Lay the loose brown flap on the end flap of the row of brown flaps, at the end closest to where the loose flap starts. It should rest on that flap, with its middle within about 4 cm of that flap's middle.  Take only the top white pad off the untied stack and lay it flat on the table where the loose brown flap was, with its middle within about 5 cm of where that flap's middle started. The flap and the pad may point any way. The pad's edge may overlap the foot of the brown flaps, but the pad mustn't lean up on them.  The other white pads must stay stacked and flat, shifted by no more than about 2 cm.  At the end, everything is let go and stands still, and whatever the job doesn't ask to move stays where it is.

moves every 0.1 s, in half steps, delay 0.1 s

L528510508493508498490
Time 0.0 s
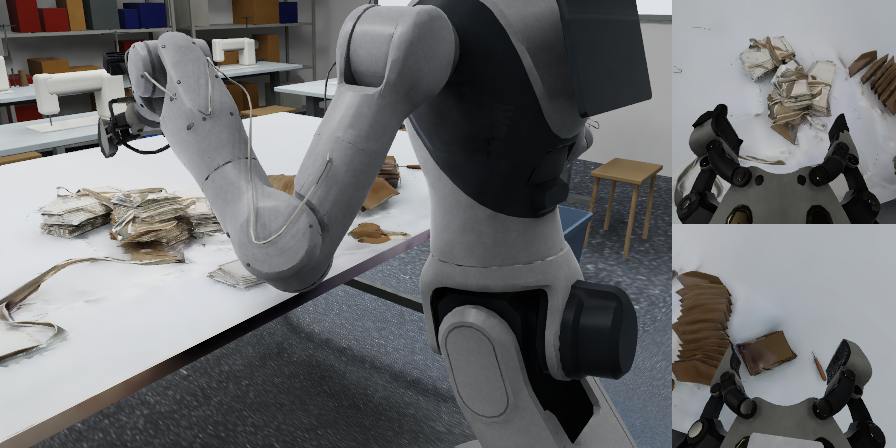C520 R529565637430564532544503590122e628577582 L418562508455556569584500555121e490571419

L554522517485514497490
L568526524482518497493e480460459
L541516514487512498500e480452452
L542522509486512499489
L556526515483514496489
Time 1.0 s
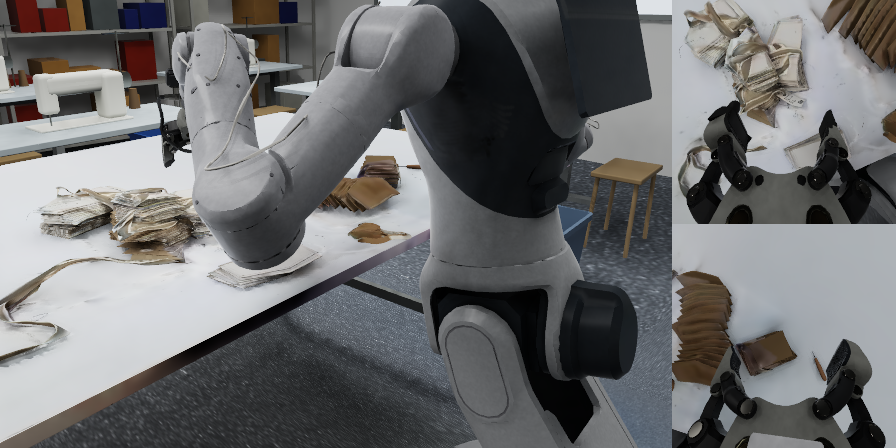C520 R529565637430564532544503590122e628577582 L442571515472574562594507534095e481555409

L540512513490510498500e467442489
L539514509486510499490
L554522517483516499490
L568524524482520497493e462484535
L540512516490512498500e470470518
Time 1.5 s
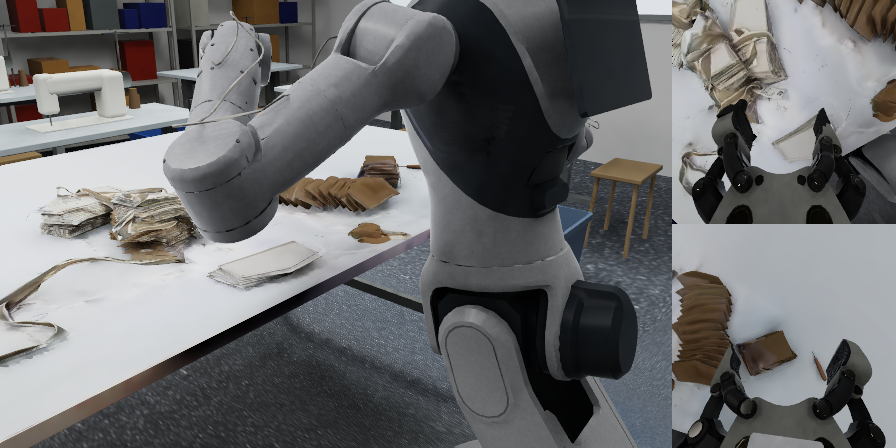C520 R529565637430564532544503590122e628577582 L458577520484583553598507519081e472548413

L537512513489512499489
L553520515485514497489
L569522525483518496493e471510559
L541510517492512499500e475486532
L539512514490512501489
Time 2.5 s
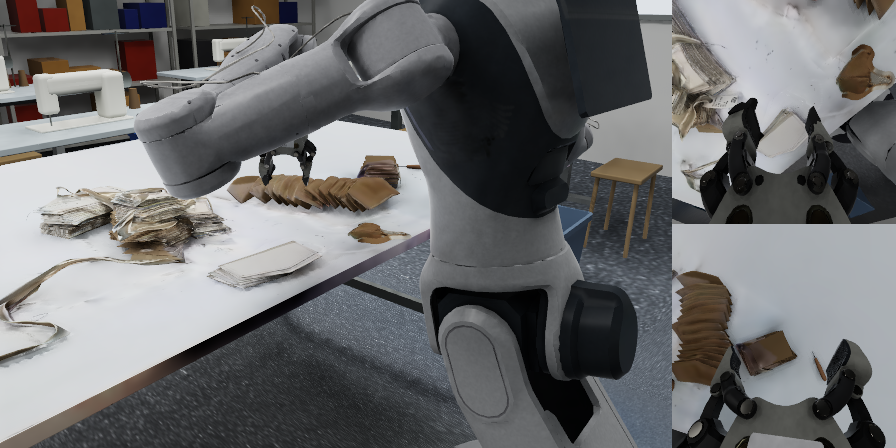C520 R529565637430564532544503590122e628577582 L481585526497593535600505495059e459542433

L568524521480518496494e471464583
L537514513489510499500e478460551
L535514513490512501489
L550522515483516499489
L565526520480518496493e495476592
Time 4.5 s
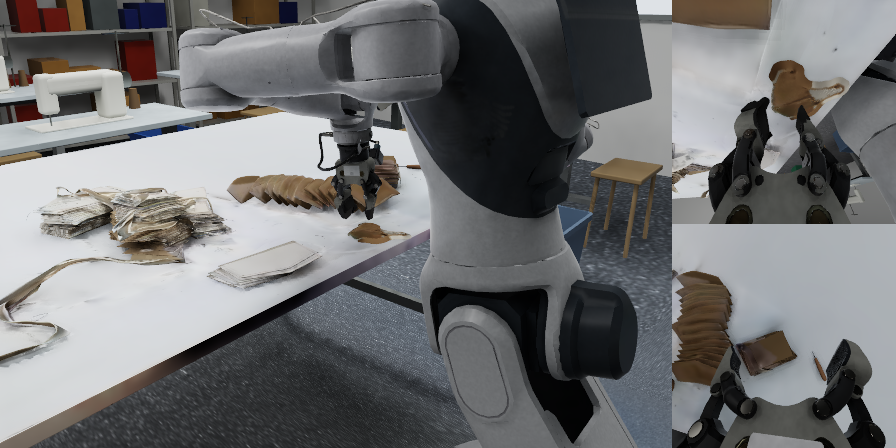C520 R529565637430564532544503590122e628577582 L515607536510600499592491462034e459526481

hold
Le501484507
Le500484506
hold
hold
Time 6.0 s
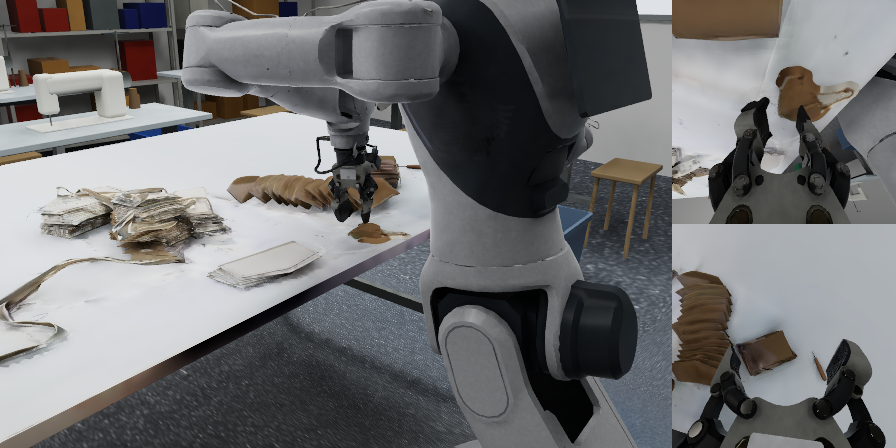C520 R529565637430564532544503590122e628577582 L513609538510600498591490460034e460521484

L498510501
L500512500e504488507
L502512499e504486507
L496510498
L497510500
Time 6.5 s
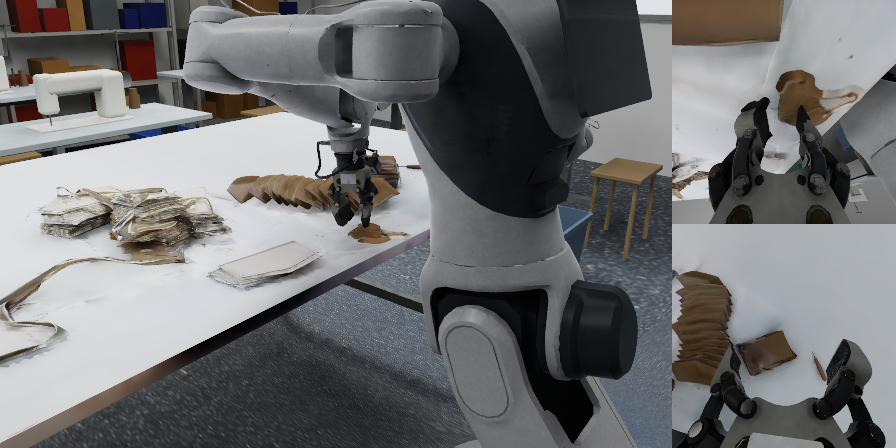C520 R529565637430564532544503590122e628577582 L513612538510600498591490460034e460520485

L500510500
L500500500
L500500500
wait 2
L500500500500500500467
L500500500500500500467
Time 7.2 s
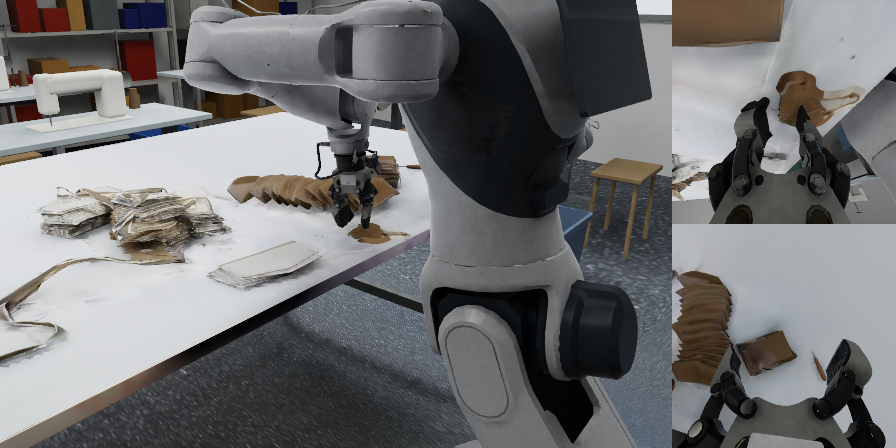C520 R529565637430564532544503590122e628577582 L513612538510599497591490459028e460520485

L493502504501498502479
L494504502501498502485
L496504501501498502488
L497504500500500500490
L499504498500500500492
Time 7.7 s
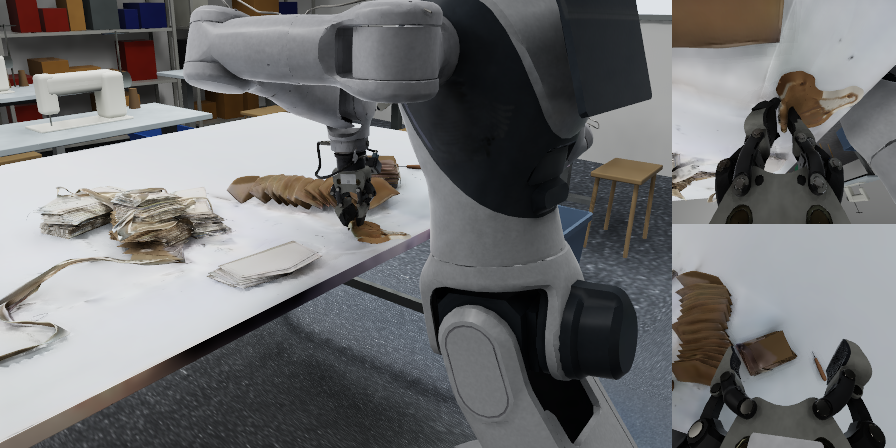C520 R529565637430564532544503590122e628577582 L513612538509600498591491459009e460519485

L499504498500500500493
L500504497500500500493
L500490497
L500478497
L500450500
L500428506
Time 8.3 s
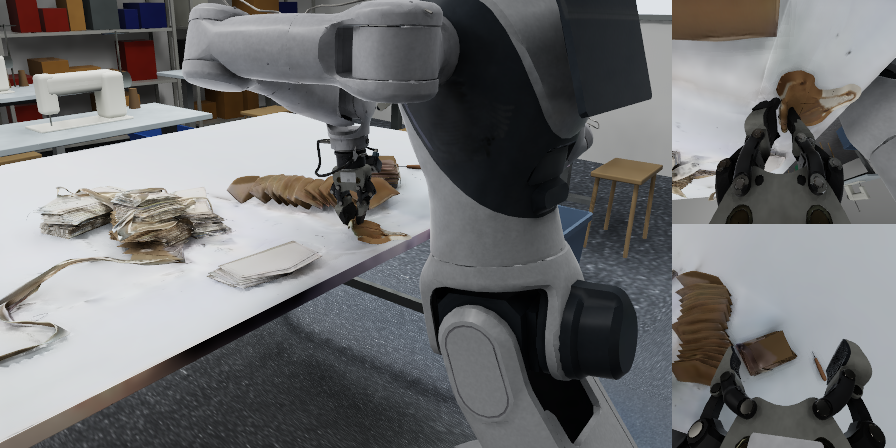C520 R529565637430564532544503590122e628577582 L513609537510599497591490459009e460518485

L498418507
L498418504
L498450504e502460496
L500480506e503474500
hold
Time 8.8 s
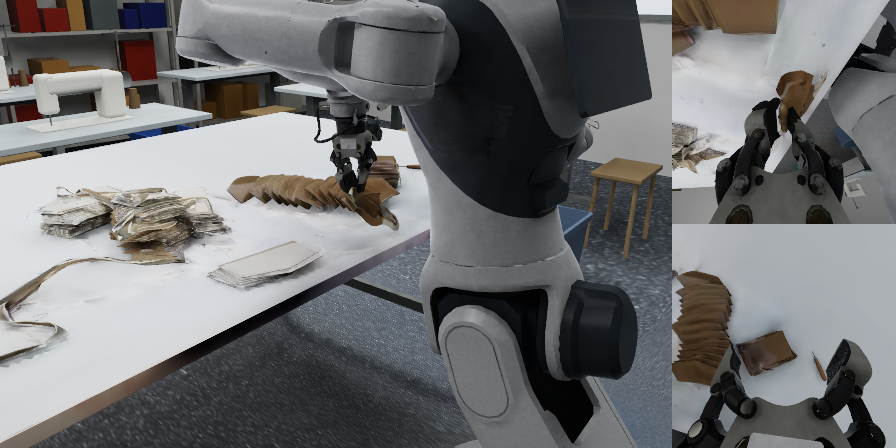C520 R529565637430564532544503590122e628577582 L513594538510599498591490460009e459509483

hold
hold
hold
hold
hold
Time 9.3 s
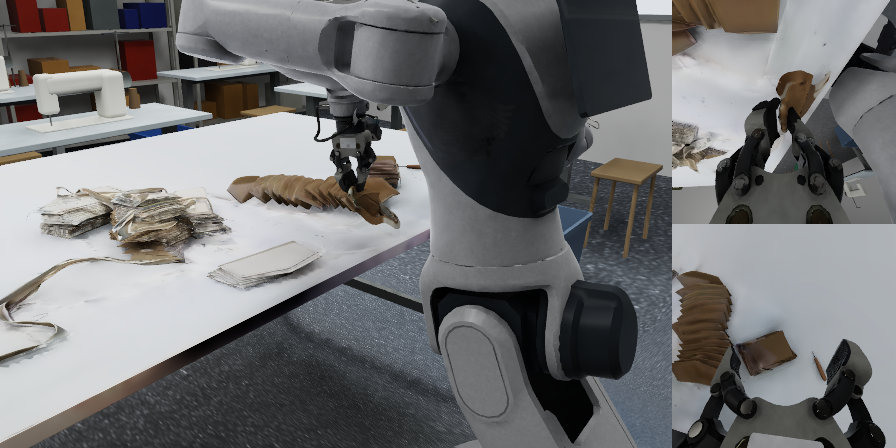C520 R529565637430564532544503590122e628577582 L513593538509600498591491459009e460508483

hold
hold
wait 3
L504478536
L507454573
L506456590
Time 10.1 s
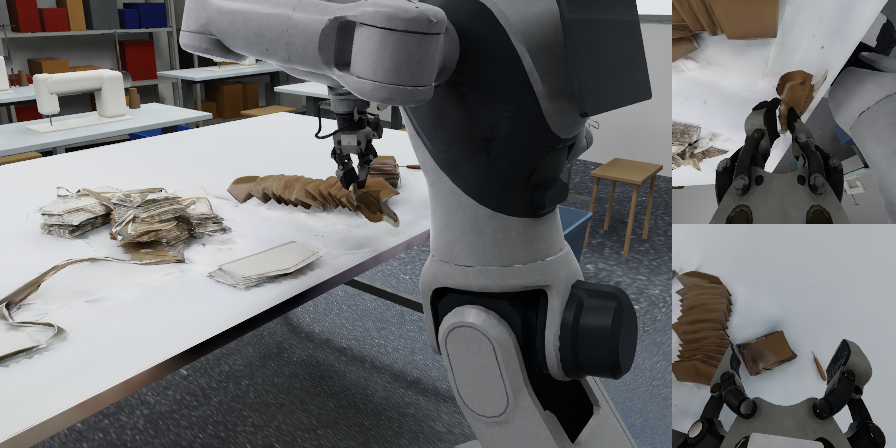C520 R529565637430564532544503590122e628577582 L513591542510599497591490459009e461507486

L507474581e541472554
L508484567e542470549
L501492568
L502498572
L506500571
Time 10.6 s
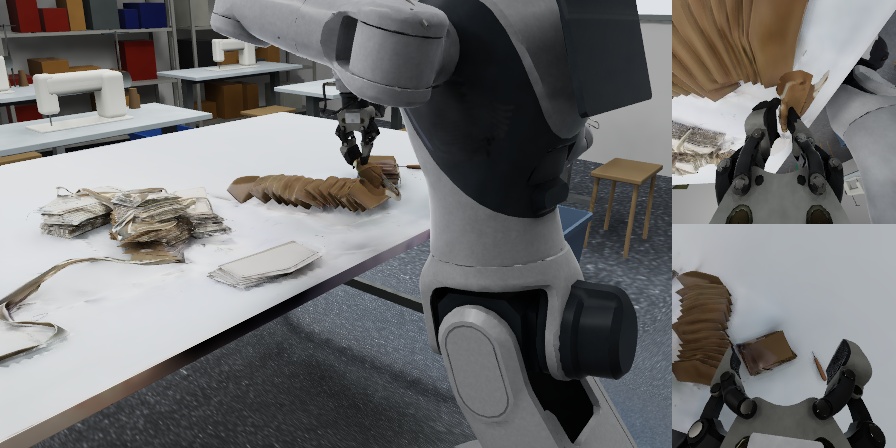C520 R529565637430564532544503590122e628577582 L515585563509600498591491459009e473503500

L506506569499496498493e553498549
L504510563e552498545
L493508551
L490514535
L488522523
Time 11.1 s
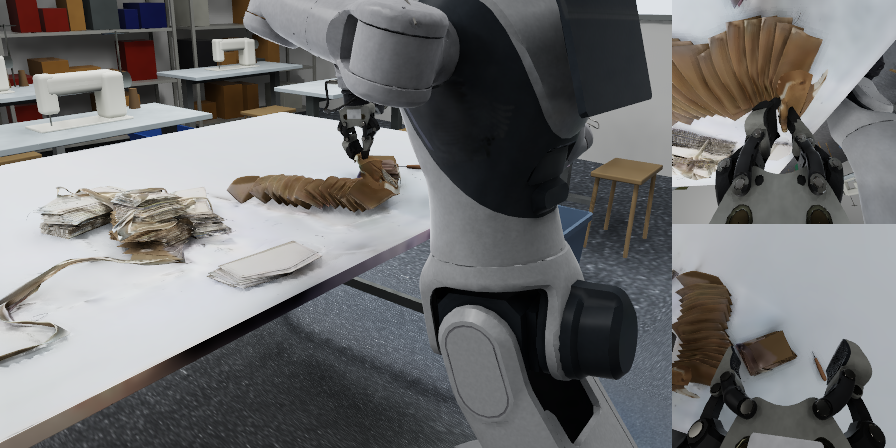C520 R529565637430564532544503590122e628577582 L516587577510599498591490460009e482504509

L486524517
L492514509e515496508
L494512505e511492506
L487512506
L488512505
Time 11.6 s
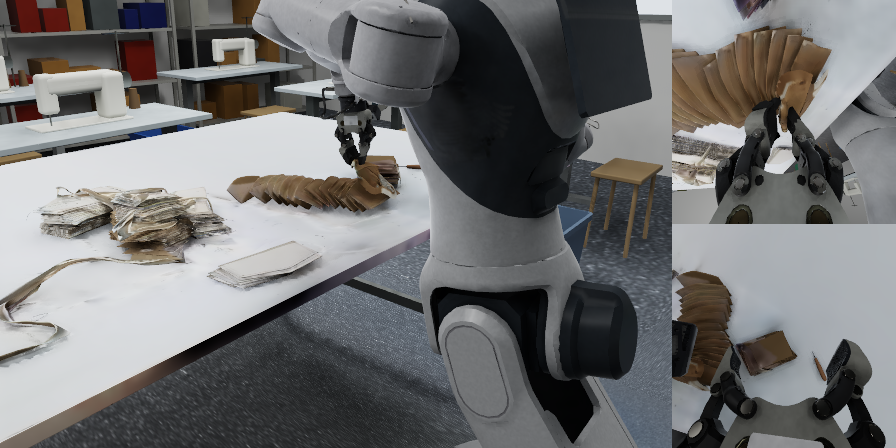C520 R529565637430564532544503590122e628577582 L514591580510599497591490460009e485505511

L493514504
L493514504
L491514505
L493510504
L497506503500500500518
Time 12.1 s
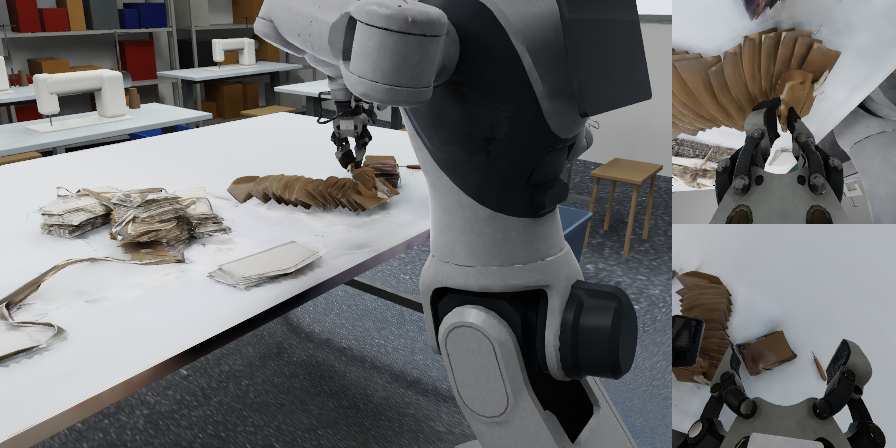C520 R529565637430564532544503590122e628577582 L512594581510599498591490460009e486507512

L498504501500500500518e505494503
L497504500500500500513e504494502
L496500501
hold
hold
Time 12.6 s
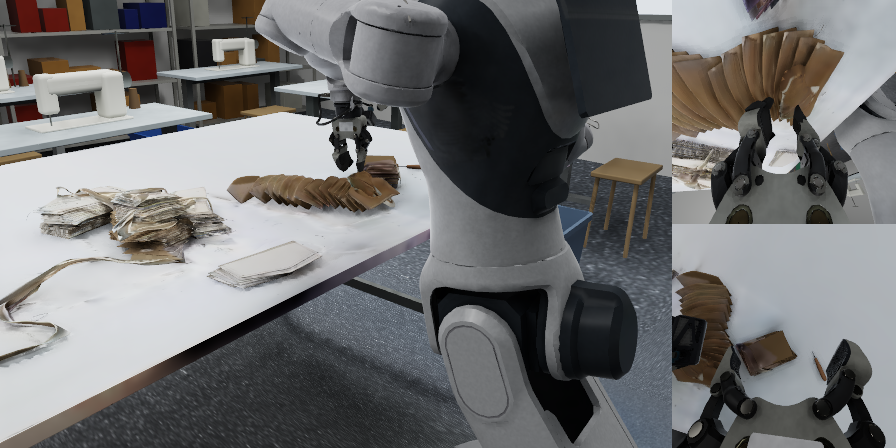C520 R529565637430564532544503590122e628577582 L512594581510599497591490460024e486506512

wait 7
L496474493500500500507
L493450485500500500507
L478454466501504502506
L470474447501510502500
L475488458500508500500
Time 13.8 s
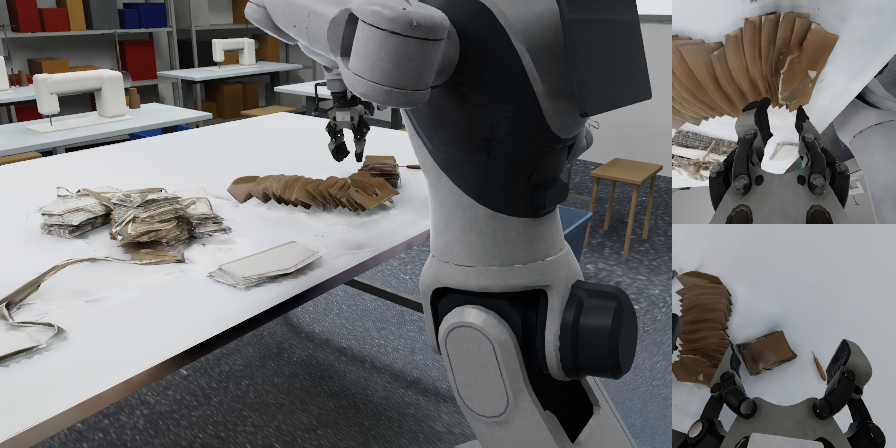C520 R529565637430564532544503590122e628577582 L510587576510599497590490458032e482501508

L475496458500506500500
L469504445501508502500
L463506439498510501500
L465504438498512501500e468474454
L465504438500510500500e467474449
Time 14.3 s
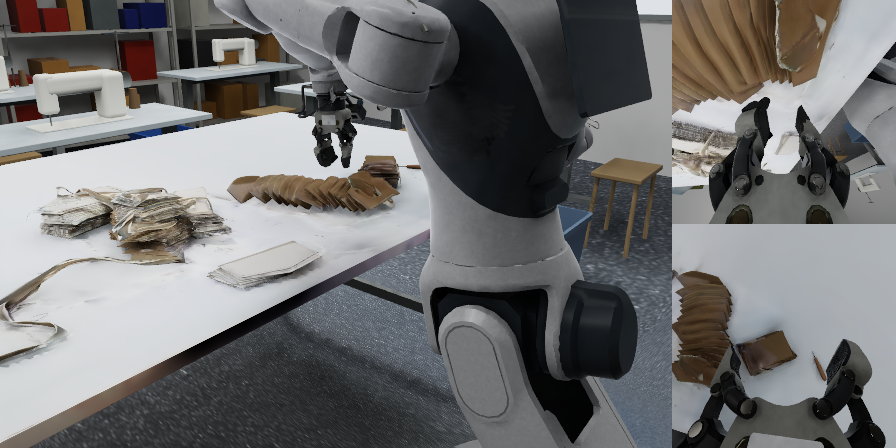C520 R529565637430564532544503590122e628577582 L502587563510599496586490451032e472496497

L464504436501510502500
L464506436501510502500
L465506435498510501500
L465504438498510501500
L465504438500510500500
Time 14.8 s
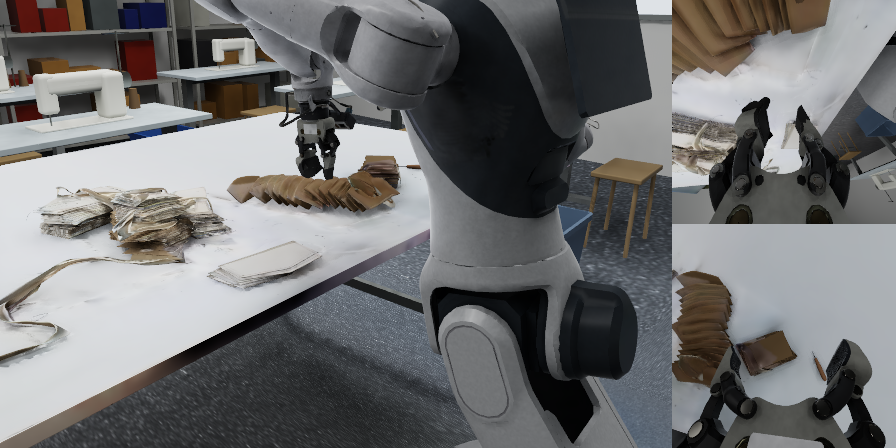C520 R529565637430564532544503590122e628577582 L494589547509600495582490443032e465492484

L464504436500510500500
L465506438500510500500e471510435
L468506438500510500500e472514434
L469506437500510497500
L471506438500510500500
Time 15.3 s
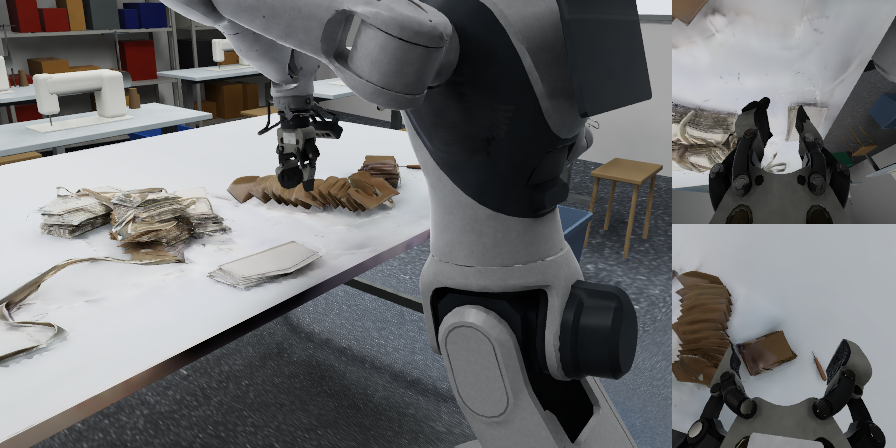C520 R529565637430564532544503590122e628577582 L485590531509599495575490435032e458493469

L466508439500508500500
L466508437500510500500
L468510441500508500500
L472518443500506500500e491526434
L471526445500504500500e492534438
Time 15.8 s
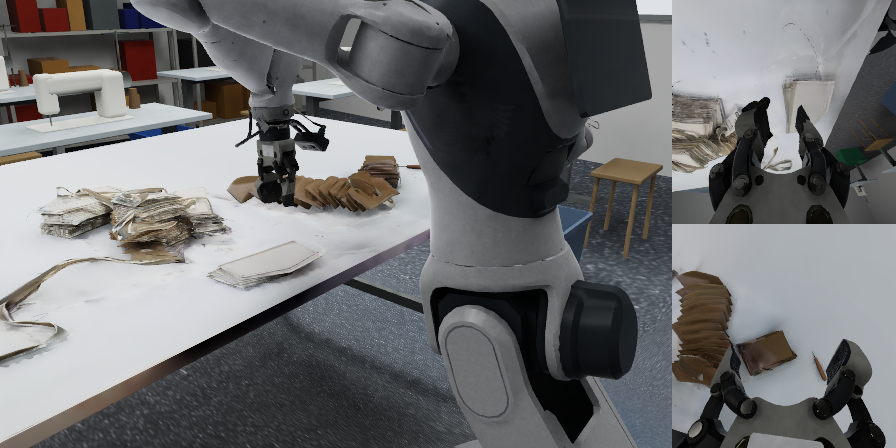C520 R529565637430564532544503590122e628577582 L476593516508600494570490429032e455495453

L480528452
L489516472
L493518480
L491524481
L492526478
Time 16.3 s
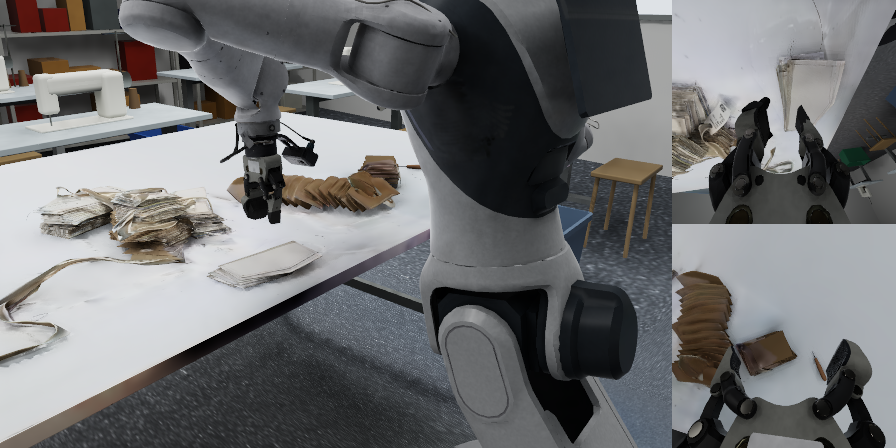C520 R529565637430564532544503590122e628577582 L471598508508600494569490428032e454500443

L494520481
L495516485
L497512487
L497512490
L497512490
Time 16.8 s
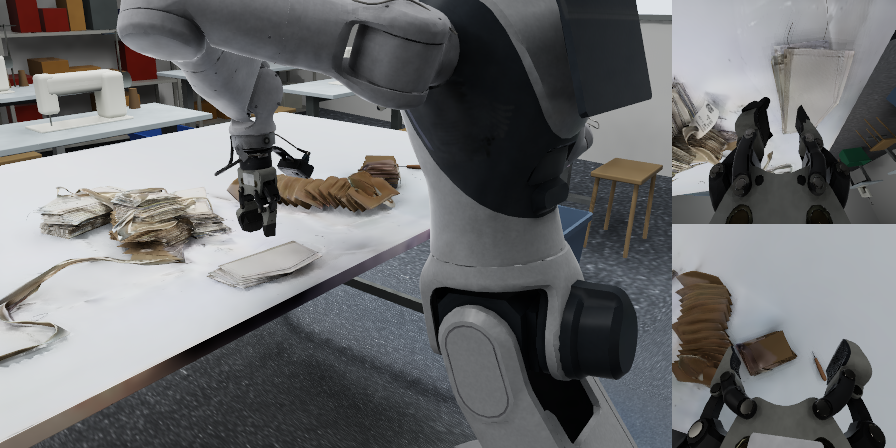C520 R529565637430564532544503590122e628577582 L470603504508599494569490428032e454502440

L497512490
L497510490
L498506494
L500502497
hold
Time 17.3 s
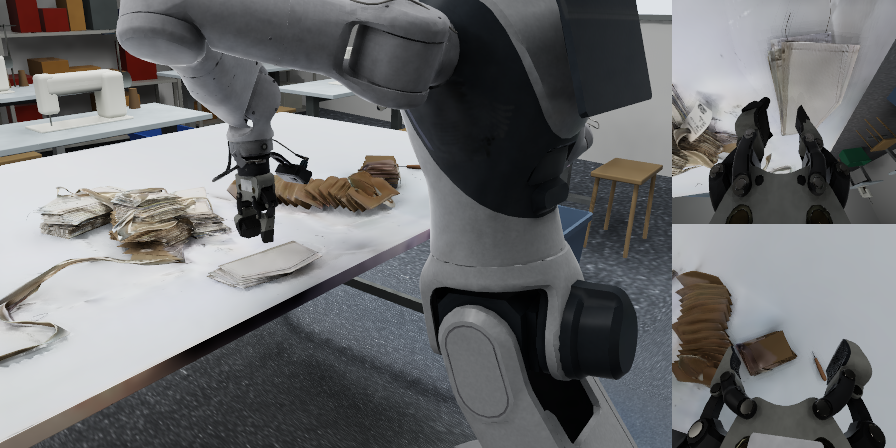C520 R529565637430564532544503590122e628577582 L469604502508599494569490428032e454503439

hold
L500506497
L499512496
L499510496
L499510496
L500512497
L500512497
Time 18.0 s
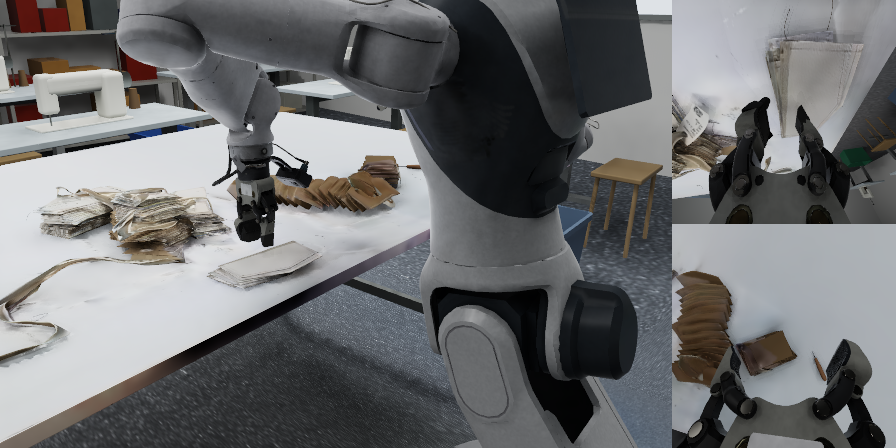C520 R529565637430564532544503590122e628577582 L469607502508599494568490428032e454504439

L499510498
L499510498
L500510500
L500510500
L500512500
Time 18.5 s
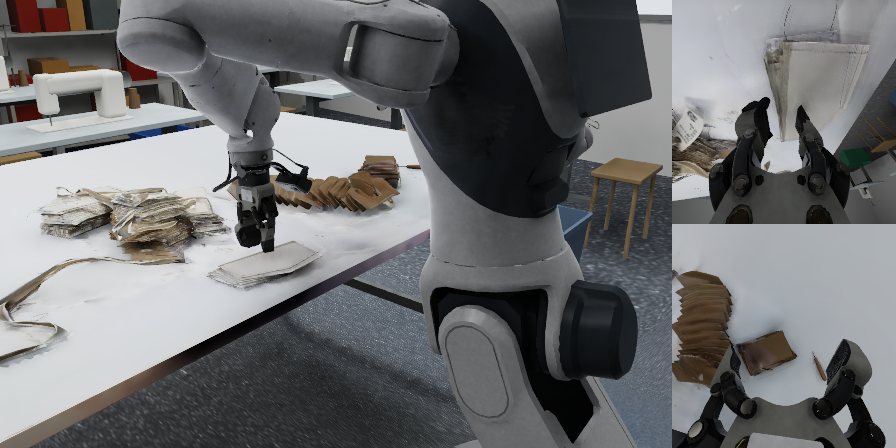C520 R529565637430564532544503590122e628577582 L469609501508599494569490428032e454505440

L499512498
L499512498
L500510500
L500500500
L500500500
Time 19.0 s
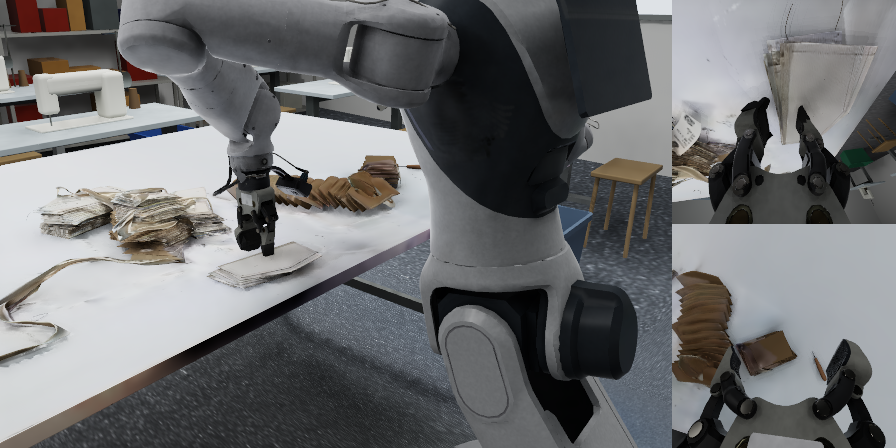C520 R529565637430564532544503590122e628577582 L469611502508599494568490428033e454506440

L500498500
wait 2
L500498500500500500467
L500498500500500500467
L496500501501500502480
L496500501501500502493
L498500501500500500493
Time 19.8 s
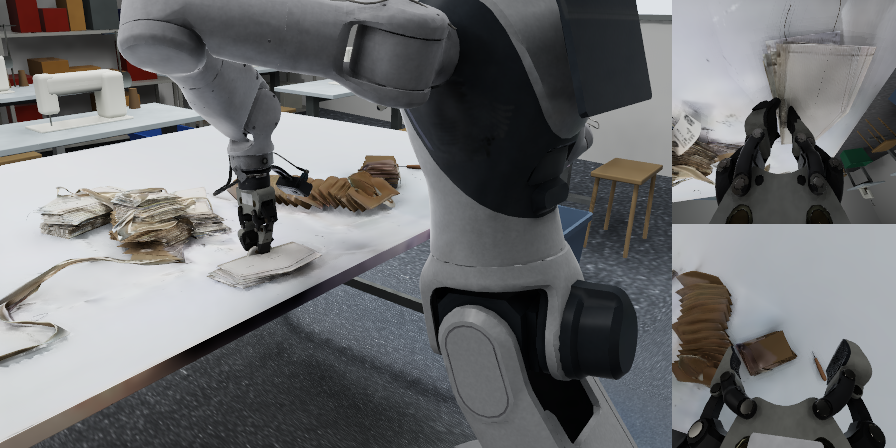C520 R529565637430564532544503590122e628577582 L469610501508599494568490428008e454506440

L500500500500500500493
L500486500
L500474500
L501454502
L500436503
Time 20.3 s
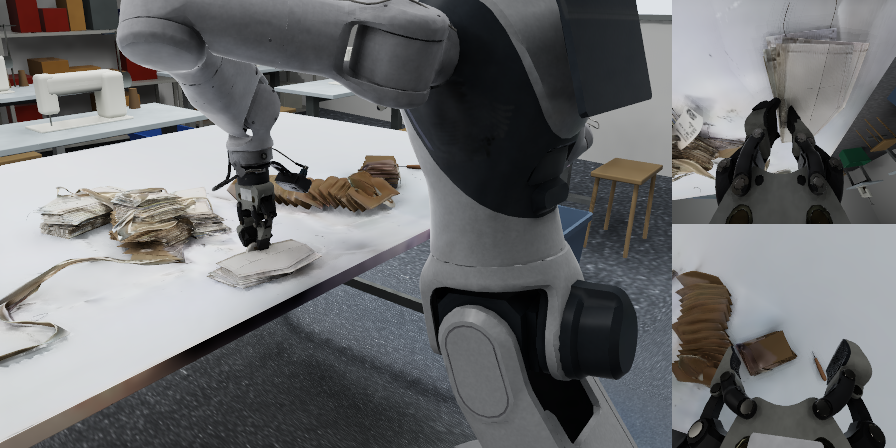C520 R529565637430564532544503590122e628577582 L469607501508599493569489428008e454504439

L500428506
L498428507
L500456506
L498484504
hold
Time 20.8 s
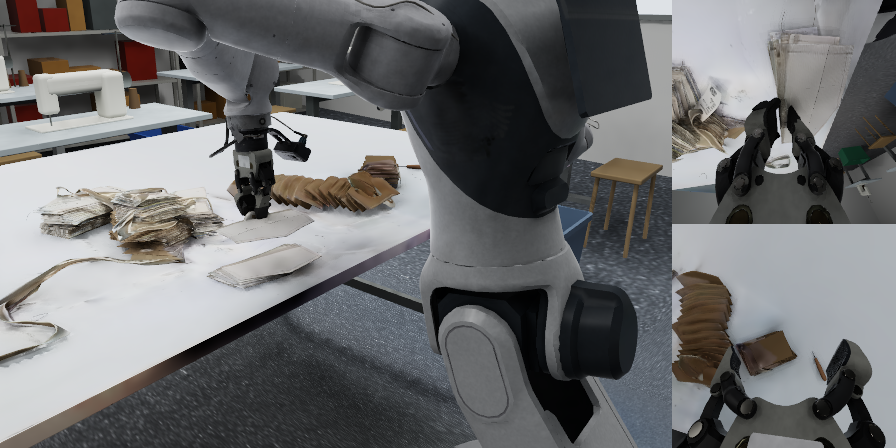C520 R529565637430564532544503590122e628577582 L469593502508599494569490428008e456499437

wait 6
L523500520
L547500539
L556502547
L555502545500504500493
L556502547
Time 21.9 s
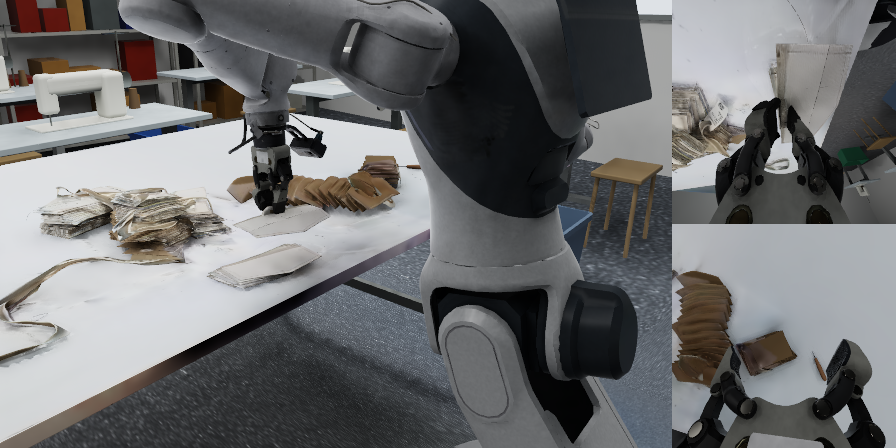C520 R529565637430564532544503590122e628577582 L477593509508599494569490428008e455497445

L555502545
L555502545500504500493
L555502548e502510567
L555502548e505514564
L556504547
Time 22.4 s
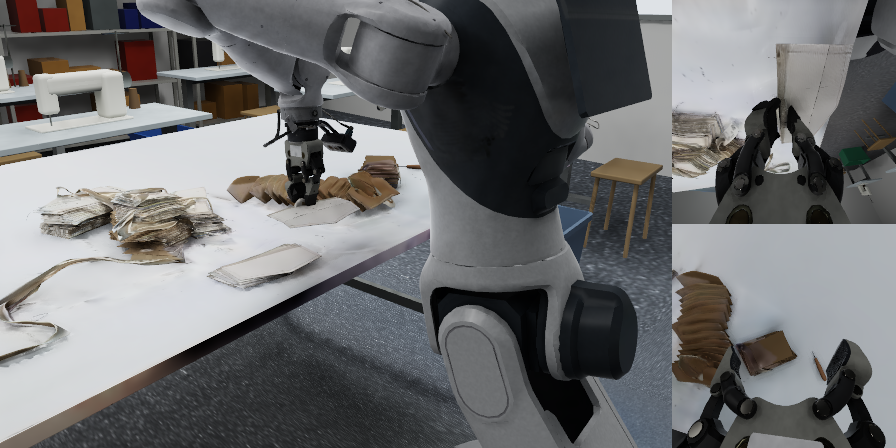C520 R529565637430564532544503590122e628577582 L492593521507600494567490427008e456497463

L556502547500502500493
L555502545
L556504547502504499493
L557504548
L552504545
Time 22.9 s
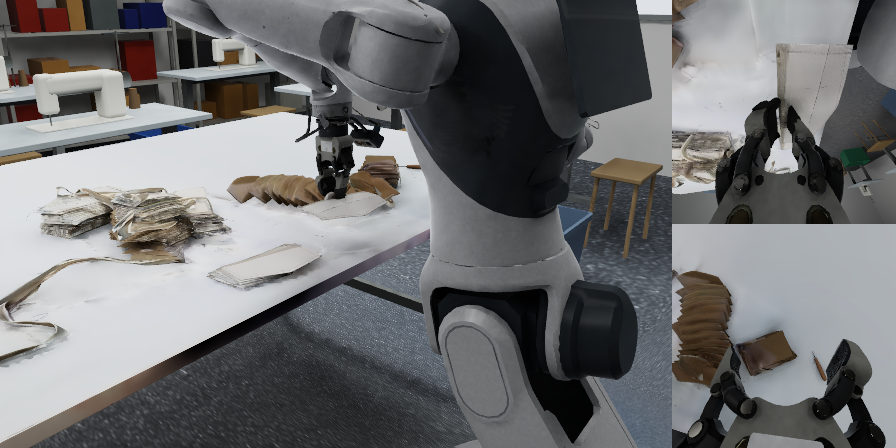C520 R529565637430564532544503590122e628577582 L504594532507600494566490426008e460498478

L548522540
L543538534
L528530521
L511534509
L504540505
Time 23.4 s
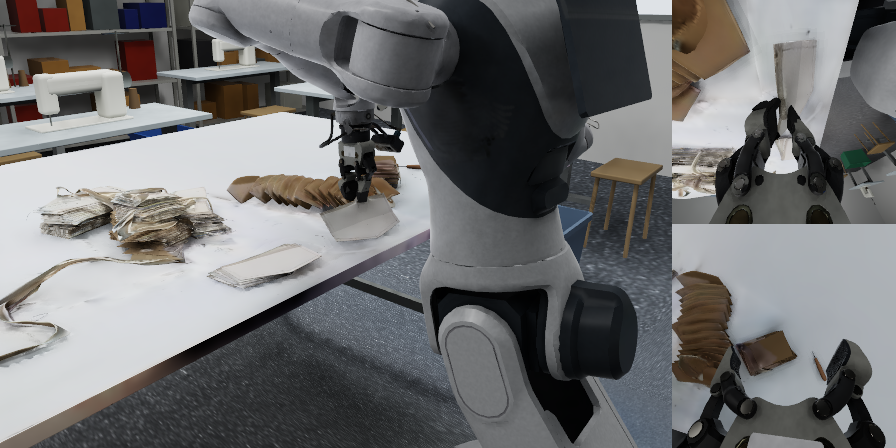C520 R529565637430564532544503590122e628577582 L514599540508600494566490425008e465502490

L504542499
L504534502
L501524502
L501520502
L500518500
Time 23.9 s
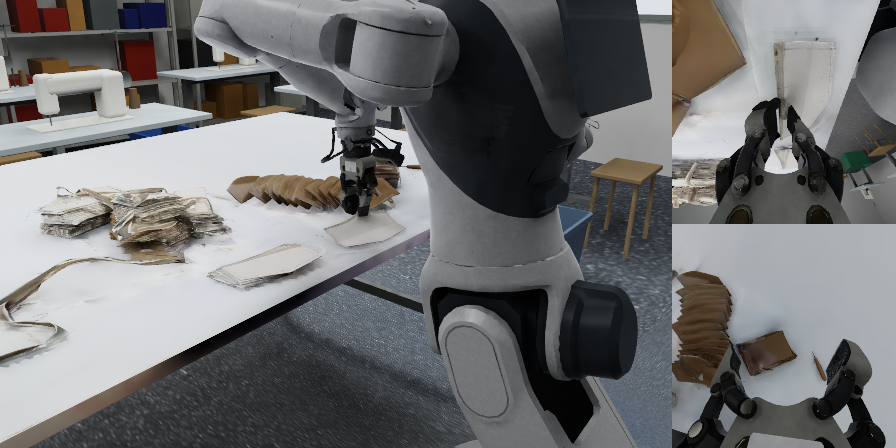C520 R529565637430564532544503590122e628577582 L515607540508600494566490425008e466507493

L500518500
L500518500
L500518500e500520503
L500518500e500522503
L503514500
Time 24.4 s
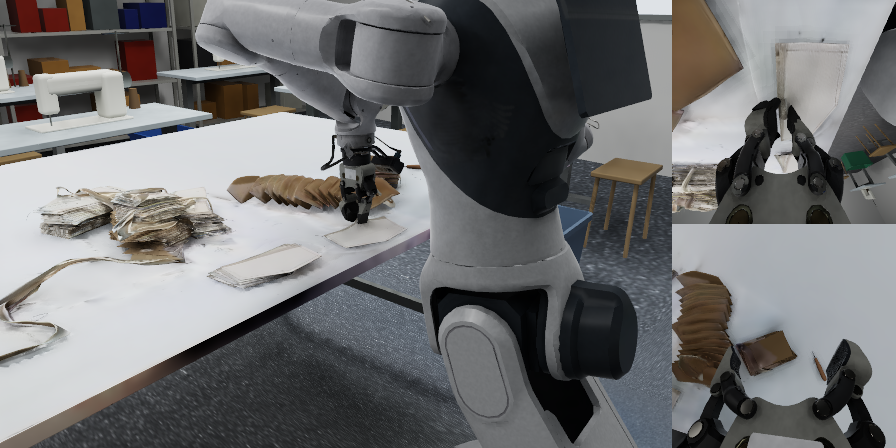C520 R529565637430564532544503590122e628577582 L515611540508600494565490425008e466509493

L503506503500500500518
L501504502500500500518
L501502502500500500514
hold
hold
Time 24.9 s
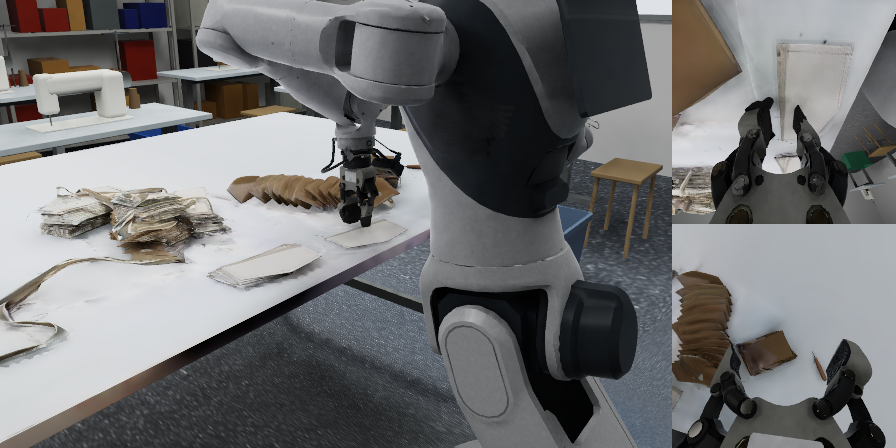C520 R529565637430564532544503590122e628577582 L515612540508600494566490425025e466510493

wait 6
L500482500500500500505
L500462500500500500505
L497438503500500500517
L493428501500500500515
L471428491503500500523
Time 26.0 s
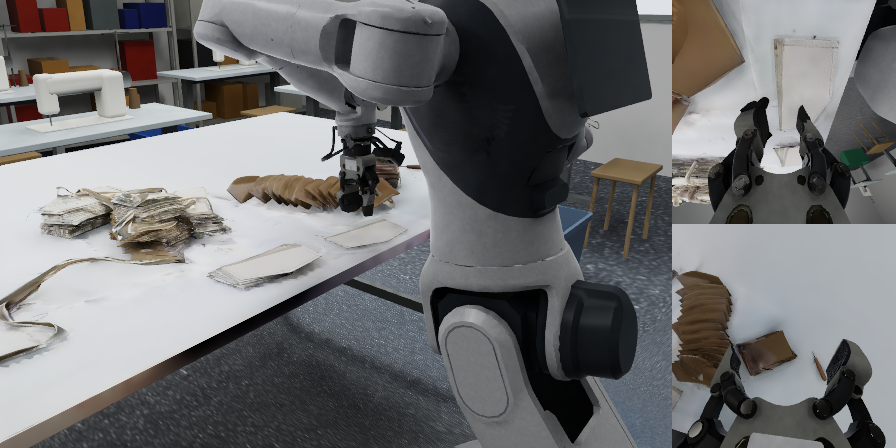C520 R529565637430564532544503590122e628577582 L515604540508599493566489425038e465506491

L449434481503500500516
L432440474500500500523
L427442470500500500516
L423442469503498500524
L424442467503498500517
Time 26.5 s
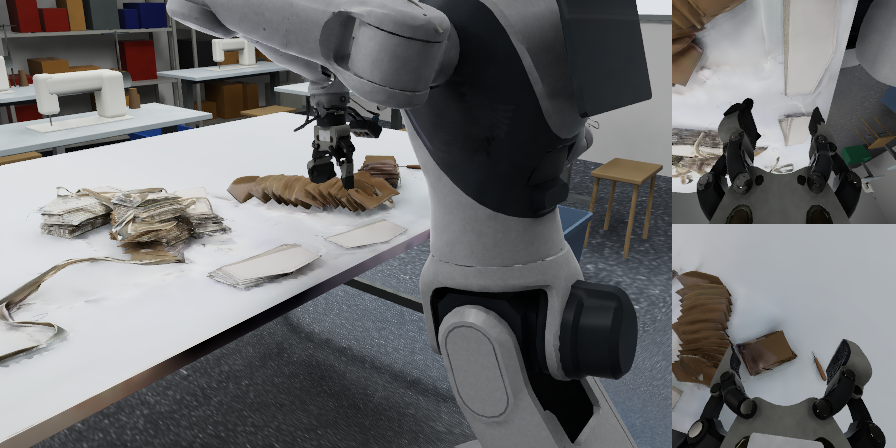C520 R529565637430564532544503590122e628577582 L500588534508599493565489425073e459497477

L424444467501498502524
L426444469501498502516e500460429
L456466483502498499509e504468459
L482488494
hold
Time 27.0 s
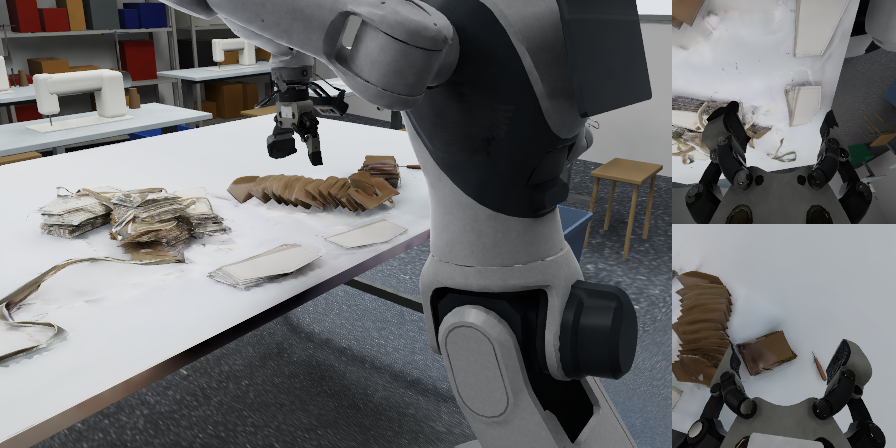C520 R529565637430564532544503590122e628577582 L485577527508599494565490425100e458491461

hold
hold
hold
hold
hold
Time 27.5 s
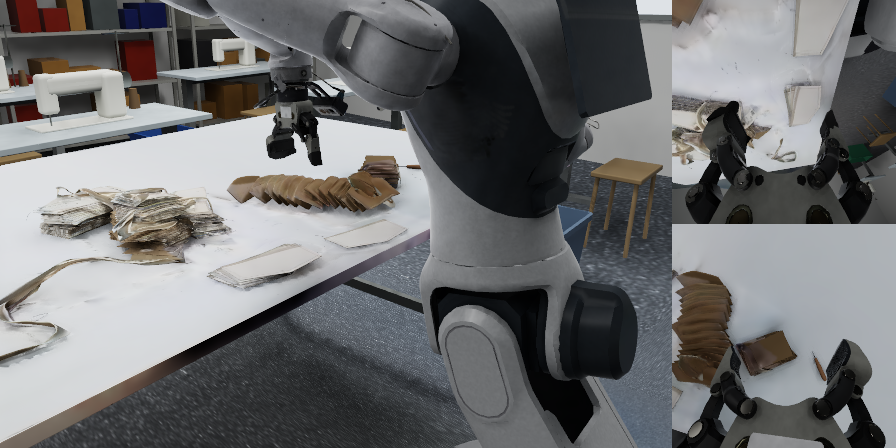C520 R529565637430564532544503590122e628577582 L485577527508599494565490425100e458490461

hold
hold
hold
hold
hold
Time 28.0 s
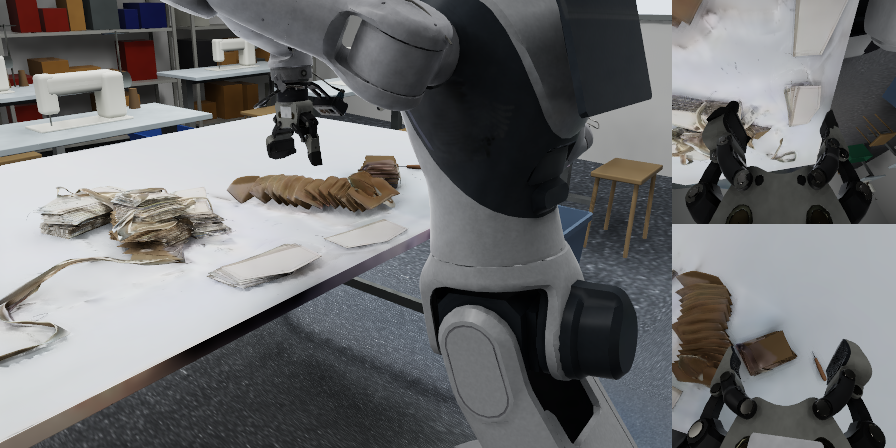C520 R529565637430564532544503590122e628577582 L485577527508599494565490425100e458490461

hold
hold
hold
hold
hold
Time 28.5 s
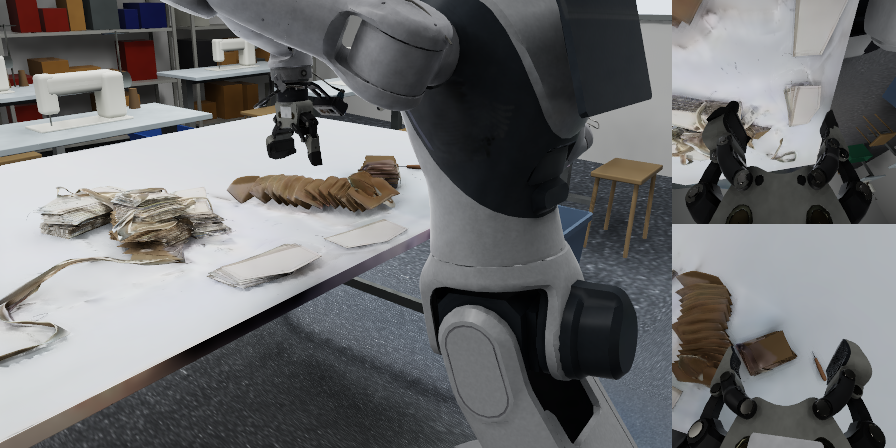C520 R529565637430564532544503590122e628577582 L485577527508599494565490425100e458490461

done
